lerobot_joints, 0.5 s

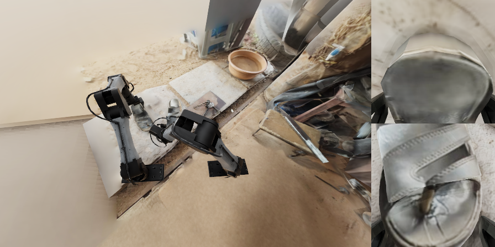R joints 61 134 67 -8 41 66, 292 76 15, 67 -15 -73, -20 -98 2, 97. L joints 17 164 140 -81 3 -13, 445 349 17, -22 -11 -97, 50 -86 -2, 97. Camera 11 23 714, 39 -5 -92, -6 -100 3
{"right_j1.pos": 60.9, "right_j2.pos": 134.0, "right_j3.pos": 67.0, "right_j4.pos": -8.3, "right_j5.pos": 40.8, "right_j6.pos": 66.5, "right_grip.pos": 99, "left_j1.pos": 16.7, "left_j2.pos": 163.9, "left_j3.pos": 140.3, "left_j4.pos": -80.5, "left_j5.pos": 2.7, "left_j6.pos": -13.4, "left_grip.pos": 99}

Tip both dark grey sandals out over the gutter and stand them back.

{"right_j1.pos": 63.9, "right_j2.pos": 119.2, "right_j3.pos": 66.3, "right_j4.pos": -22.7, "right_j5.pos": 40.3, "right_j6.pos": 70.7, "right_grip.pos": 100, "left_j1.pos": 16.6, "left_j2.pos": 153.7, "left_j3.pos": 141.7, "left_j4.pos": -87.4, "left_j5.pos": 2.4, "left_j6.pos": -13.2, "left_grip.pos": 100}
